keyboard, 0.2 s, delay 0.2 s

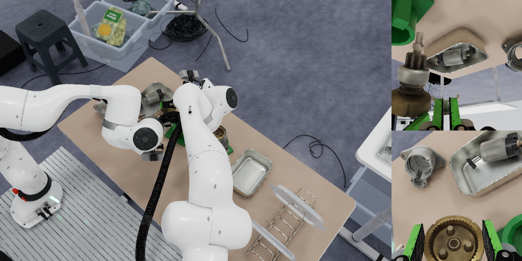R -107 1086 840, -66 63 41, 74 47 48, 62. L -157 1071 752, -5 70 71, -100 2 -9, 9. Camera 1303, 0 83 55, 100 0 0

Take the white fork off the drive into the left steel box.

R> d14 r4 s4 k1 e1 j4 x40 L> a26 f3 w13 k1 q13 l4 x9
